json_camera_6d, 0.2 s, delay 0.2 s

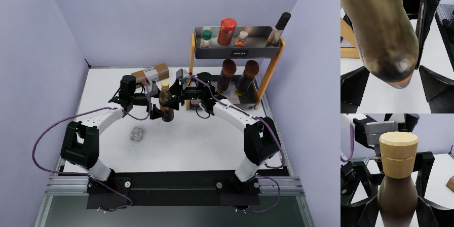R -25 -66 848, -100 1 6, 3 -82 58, 59. L -22 -40 888, 99 4 16, 5 86 -51, 95. Camera 949, 0 -51 -86
{"right": {"position": [-0.025, -0.066, 0.848], "rotation": [-0.058, -0.576, -0.815, 0.030, -0.817, 0.576], "gripper": 0.059}, "left": {"position": [-0.022, -0.040, 0.888], "rotation": [0.157, -0.511, -0.845, 0.051, 0.859, -0.509], "gripper": 0.095}}

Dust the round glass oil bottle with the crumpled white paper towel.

{"right": {"position": [-0.021, -0.070, 0.830], "rotation": [0.005, -0.584, -0.811, 0.068, -0.809, 0.583], "gripper": 0.019}, "left": {"position": [-0.087, -0.038, 0.879], "rotation": [0.186, -0.542, -0.820, 0.084, 0.840, -0.536], "gripper": 0.095}}
